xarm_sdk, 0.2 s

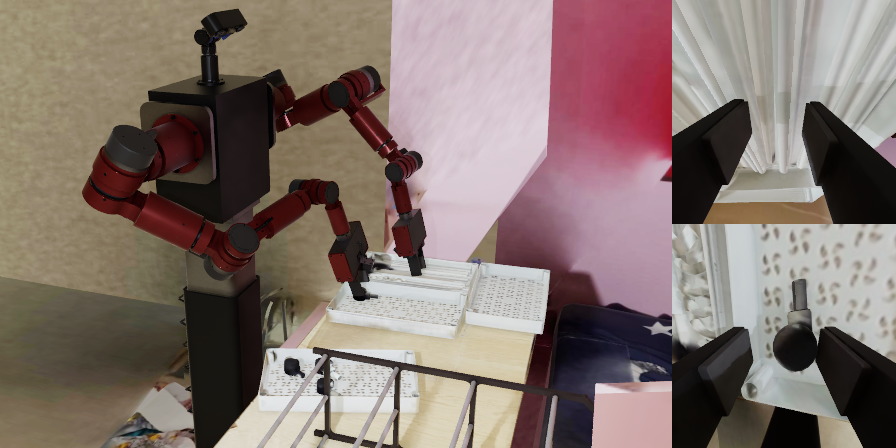R 400 -1 42, 22 24 -95, 5 -97 -23, 47. L 510 174 33, 26 0 -97, 0 100 0, 38. Camera 938 -1681 851, -32 88 -34, 94 34 0
right.set_servo_cartesian([400.2, -0.6, 41.9, -166.2, -13.1, -0.5])
right.set_gripper_position(511)
left.set_servo_cartesian([509.8, 173.6, 33.3, 179.8, 14.9, 180.0])
left.set_gripper_position(418)

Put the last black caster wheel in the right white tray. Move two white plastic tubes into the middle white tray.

right.set_servo_cartesian([400.2, -1.7, 38.7, -166.3, -13.2, -0.3])
left.set_servo_cartesian([509.9, 173.6, 30.3, 179.8, 14.8, 179.8])
left.set_gripper_position(406)
